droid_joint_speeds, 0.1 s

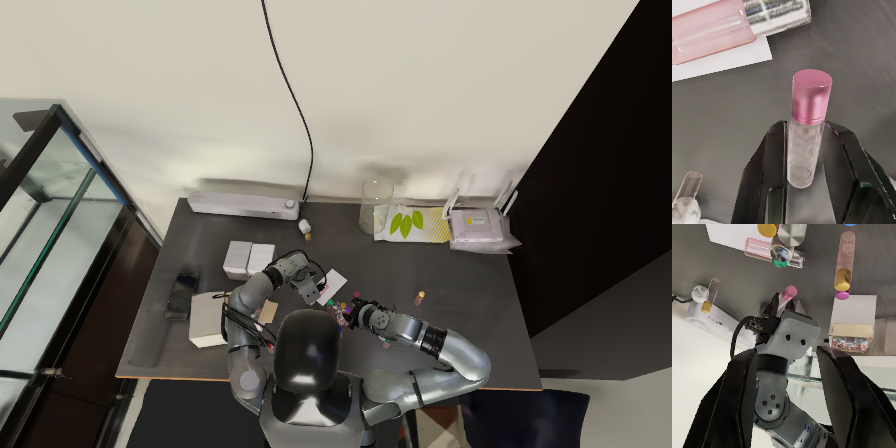R joints -89 -95 58 -51 -82 -42 10, 232 -61 201, 47 52 -72, -85 48 -21, 32. L joints -106 35 -114 34 -12 -11 -61, 351 98 60, 9 9 -99, -62 78 2, 18. Camera -114 -42 1103, 56 3 -83, 7 -100 1

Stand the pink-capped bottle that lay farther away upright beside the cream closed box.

[0.00, 0.00, 0.00, 0.00, 0.00, 0.00, 0.00, 0.61, -0.17, 0.12, 0.03, -0.18, -0.06, 0.03, -0.12, 0.91]
